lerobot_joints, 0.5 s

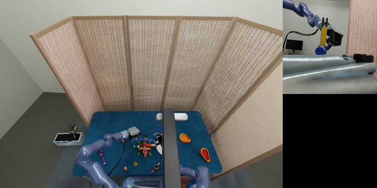R joints 29 -111 25 -68 -81 52 49, 453 -24 183, -4 92 39, 100 1 10, 40, tips -35 80 131, -33 140 133, -28 83 92, -42 84 79, -72 97 93. L joints -57 -60 -23 -87 -38 -20 -245, 421 149 219, -41 -21 -89, 65 -75 -12, 37, tips 18 79 125, 15 137 127, 15 85 84, 29 85 71, 58 99 87. Camera -56 73 1302, 70 4 -72, 5 -100 0
{"right_j1.pos": 29.4, "right_j2.pos": -111.1, "right_j3.pos": 25.1, "right_j4.pos": -68.3, "right_j5.pos": -81.4, "right_j6.pos": 52.0, "right_j7.pos": 49.4, "right_grip.pos": 44, "right_thumb_x.pos": -35.2, "right_thumb_y.pos": 80.5, "right_thumb_z.pos": 131.2, "right_index_x.pos": -32.8, "right_index_y.pos": 140.5, "right_index_z.pos": 132.9, "right_middle_x.pos": -27.8, "right_middle_y.pos": 83.4, "right_middle_z.pos": 92.0, "right_ring_x.pos": -41.9, "right_ring_y.pos": 84.1, "right_ring_z.pos": 78.6, "right_little_x.pos": -71.6, "right_little_y.pos": 97.5, "right_little_z.pos": 92.6, "left_j1.pos": -57.4, "left_j2.pos": -59.6, "left_j3.pos": -23.3, "left_j4.pos": -86.5, "left_j5.pos": -37.9, "left_j6.pos": -20.3, "left_j7.pos": -244.7, "left_grip.pos": 40, "left_thumb_x.pos": 17.7, "left_thumb_y.pos": 78.8, "left_thumb_z.pos": 124.8, "left_index_x.pos": 15.1, "left_index_y.pos": 137.2, "left_index_z.pos": 127.5, "left_middle_x.pos": 14.9, "left_middle_y.pos": 84.8, "left_middle_z.pos": 84.3, "left_ring_x.pos": 29.2, "left_ring_y.pos": 85.0, "left_ring_z.pos": 71.1, "left_little_x.pos": 57.8, "left_little_y.pos": 98.8, "left_little_z.pos": 87.3}

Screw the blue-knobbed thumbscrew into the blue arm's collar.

{"right_j1.pos": 30.8, "right_j2.pos": -117.1, "right_j3.pos": 19.0, "right_j4.pos": -56.3, "right_j5.pos": -87.6, "right_j6.pos": 62.8, "right_j7.pos": 61.4, "right_grip.pos": 50, "right_thumb_x.pos": -35.2, "right_thumb_y.pos": 80.7, "right_thumb_z.pos": 131.1, "right_index_x.pos": -32.8, "right_index_y.pos": 140.2, "right_index_z.pos": 132.9, "right_middle_x.pos": -27.8, "right_middle_y.pos": 83.4, "right_middle_z.pos": 92.0, "right_ring_x.pos": -41.9, "right_ring_y.pos": 84.1, "right_ring_z.pos": 78.6, "right_little_x.pos": -71.6, "right_little_y.pos": 97.5, "right_little_z.pos": 92.6, "left_j1.pos": -57.4, "left_j2.pos": -59.6, "left_j3.pos": -23.3, "left_j4.pos": -86.5, "left_j5.pos": -37.9, "left_j6.pos": -20.3, "left_j7.pos": -244.7, "left_grip.pos": 0, "left_thumb_x.pos": 17.9, "left_thumb_y.pos": 78.3, "left_thumb_z.pos": 124.9, "left_index_x.pos": 15.1, "left_index_y.pos": 136.5, "left_index_z.pos": 127.3, "left_middle_x.pos": 14.9, "left_middle_y.pos": 84.8, "left_middle_z.pos": 84.3, "left_ring_x.pos": 29.2, "left_ring_y.pos": 85.0, "left_ring_z.pos": 71.0, "left_little_x.pos": 57.8, "left_little_y.pos": 98.7, "left_little_z.pos": 87.2}
